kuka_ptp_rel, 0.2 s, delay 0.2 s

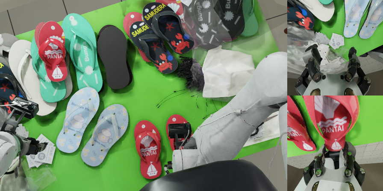R joints 2 -77 -51 -121 113 33 -43, 145 -84 23, -2 0 -100, -21 -98 0, 59. L joints 65 -18 -53 -113 23 -4 -69, 337 339 139, 14 -10 -99, -60 -80 0, 88. Camera 217 28 1181, 15 -4 -99, -26 -96 0

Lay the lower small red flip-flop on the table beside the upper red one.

R: PTP_REL {A1 0.02, A2 -0.01, A3 -0.09, A4 -0.25, A5 -0.08, A6 -0.13, A7 -0.36}
R: GRIP(77.2)
L: GRIP(88.9)
